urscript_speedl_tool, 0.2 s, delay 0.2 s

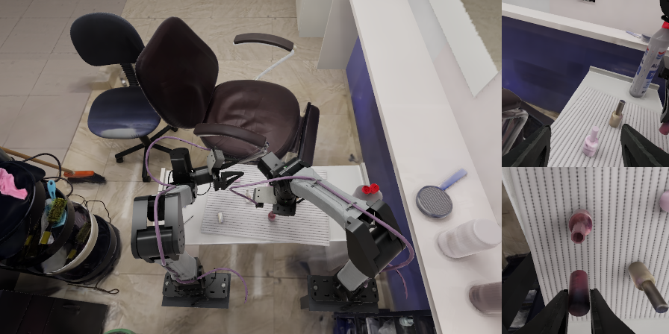R 87 854 309, 1 100 -1, 13 1 99, 15. L -61 793 426, 95 10 29, 30 -17 -94, 51. Camera 974, -2 88 48, 100 2 0

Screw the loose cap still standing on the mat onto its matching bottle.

speedl(in_tool([0.025, 0.010, -0.009, 0.00, 0.00, -0.35]), a=5) # right
rq_move(255) # right
speedl(in_tool([0.000, 0.000, 0.000, 0.00, 0.00, 0.00]), a=5) # left
rq_move(107) # left
